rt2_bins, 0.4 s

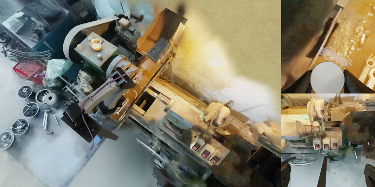R 276 -357 312, 47 0 -88, -1 -100 0, 90. L 252 327 -228, 54 35 -77, 51 -86 -3, 37. Camera 72 -23 819, 28 21 -94, 60 -80 0

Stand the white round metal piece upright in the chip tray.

0 128 128 128 128 128 128 0 135 133 115 128 126 131 255
